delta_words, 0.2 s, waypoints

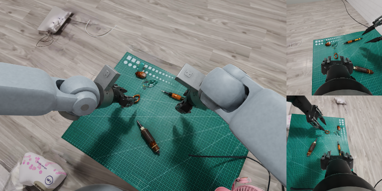R 123 650 272, -14 94 30, 57 -17 81, 49. L -57 698 317, 36 85 38, 73 0 -68, 48. Camera 762, -1 91 41, 100 1 0

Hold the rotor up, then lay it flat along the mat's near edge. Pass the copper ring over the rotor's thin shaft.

R left 21 up 4 near 31 cw 3 tipleft 2 open 2 L right 0 tipaway 0 close 1
